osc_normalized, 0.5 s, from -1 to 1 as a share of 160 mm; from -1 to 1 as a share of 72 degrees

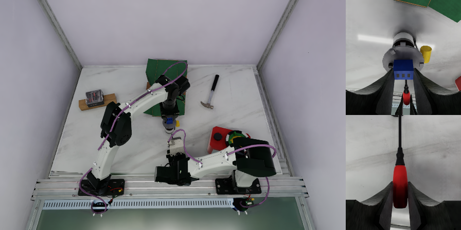R 129 -31 60, 83 10 -55, 17 -98 8, 23. L 306 2 112, 19 5 -98, 15 -99 -2, 30. Camera -184 -6 960, 51 -1 -86, -1 -100 0

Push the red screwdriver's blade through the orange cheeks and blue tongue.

[0.004, 0.007, 0.000, 0.003, 0.001, -0.002, 0.99, 0.000, 0.000, 0.000, 0.000, 0.000, 0.000, 1.00]
